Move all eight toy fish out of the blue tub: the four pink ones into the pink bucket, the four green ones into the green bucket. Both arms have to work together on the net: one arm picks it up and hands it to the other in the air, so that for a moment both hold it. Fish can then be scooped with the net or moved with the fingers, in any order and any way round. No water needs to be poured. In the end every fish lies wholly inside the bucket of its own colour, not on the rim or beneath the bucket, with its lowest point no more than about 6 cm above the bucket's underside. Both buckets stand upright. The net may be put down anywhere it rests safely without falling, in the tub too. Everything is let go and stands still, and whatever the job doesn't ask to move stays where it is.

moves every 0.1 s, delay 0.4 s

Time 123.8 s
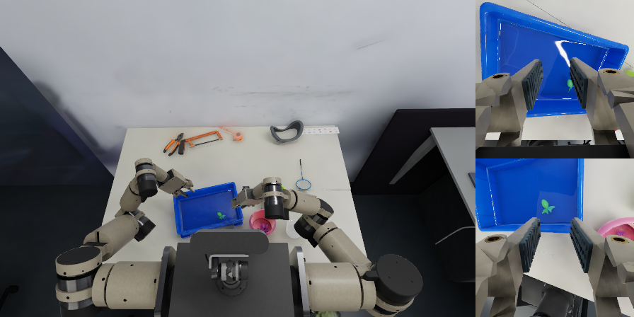C558 R492762358465593512593532517031e566731340 L440768376530595511583468546028e388745344

R471547510510487499500e494520486
R467559510514483497500e492524481
R467560507516480496500e491524479
R473551502514481496500e492520481
R485533499509488497500e495513487
R494513498504495499500e499505495
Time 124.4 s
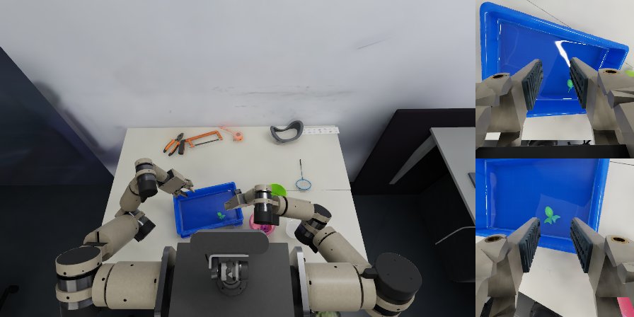C558 R483776362464591518590529533031e565736337 L440768376530595511583468546028e388745344

R500502499
hold
hold
hold
R497505501
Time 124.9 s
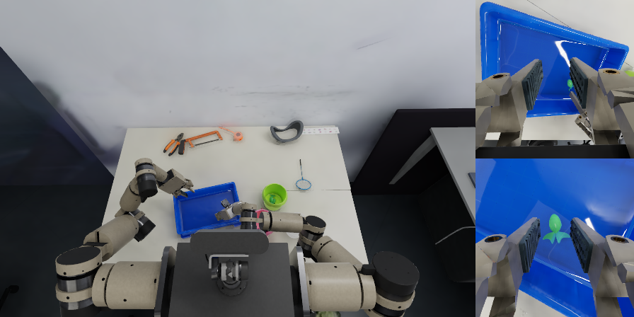C558 R473794363463589526580517557031e562744330 L440768376530595511583468546028e388745344

R495510503500498499500
R495512503501497499500
R495512503501497499500
R495512503
R495511504
R498506502500500500477e500497502
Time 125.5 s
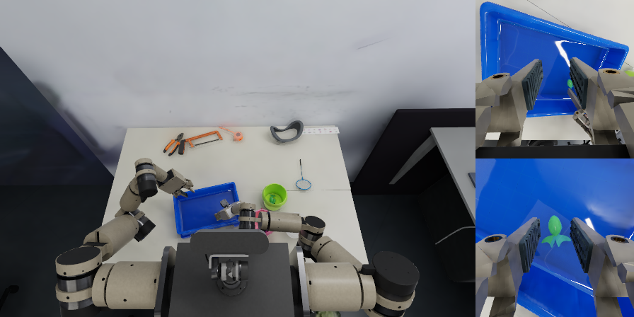C558 R472797364463589526579516559031e561744330 L440768376530595511583468546028e388745344

R500502500500500500477e502497504
R500500500501500500485
hold
hold
hold
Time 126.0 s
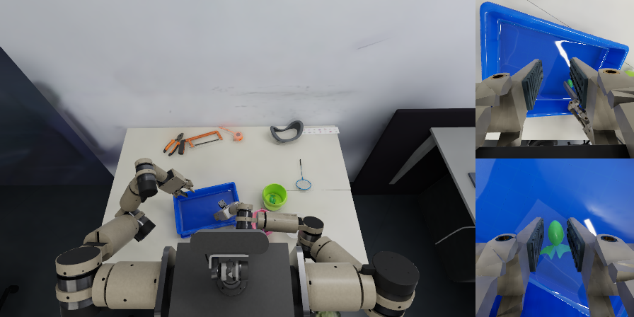C558 R469802365463589525578516560023e560743329 L440768376530595511583468546028e388745344

R504494499
R507488499
R517476501
R526467503
R529465506
R530466508
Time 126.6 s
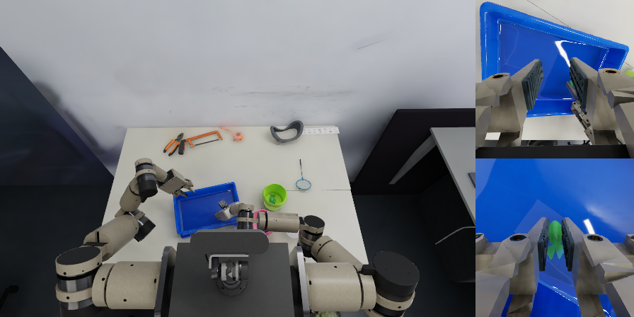C558 R470801365463589526578515561013e561743330 L440768376530595511583468546028e388745344

R531466509
R532466509
R532467510
R531468511e511497506
R518481507e502501500
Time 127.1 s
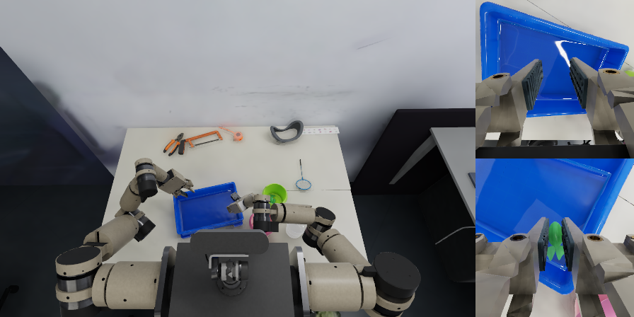C558 R486783367463589526578515560013e571740337 L440768376530595511583468546028e388745344

R502496501
hold
hold
R521509511497507496490e505500501
R570528529489521487490e519502504
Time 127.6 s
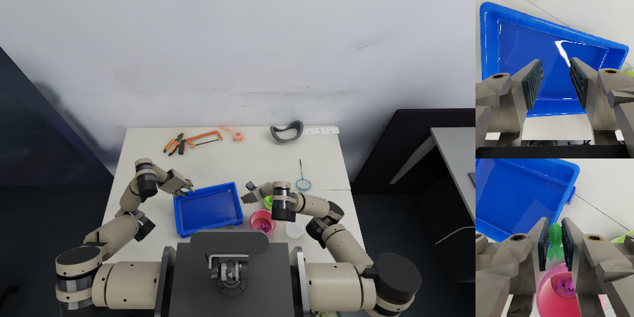C558 R499769371463589526578515560013e578738341 L440768376530595511583468546028e388745344

R604537531483530482504e528503504
R585526518486524486500e523503503
R535510505494510495490e510501501
R506501501
R500500500500500500504
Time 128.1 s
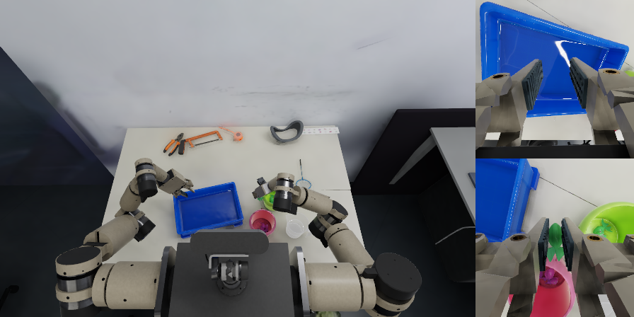C558 R520777379480596521591510541012e582738342 L440768376530595511583468546028e388745344

hold
R500500500500500500490
R500506502
R500512503501500500504
R500513503
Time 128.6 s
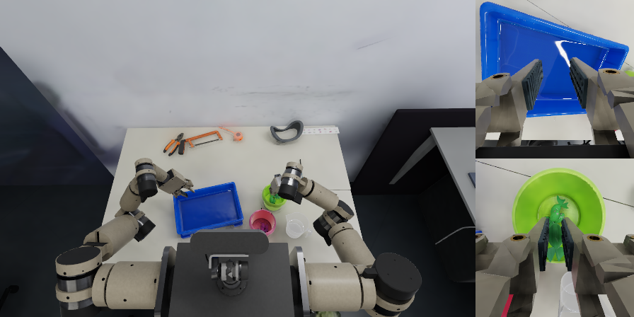C558 R535782381491598515596505526012e587739342 L440768376530595511583468546028e388745344

R500513503500500499490e493510493
R500513503e492511492
R498513501499500500504
R499514502
R500513502500500500490
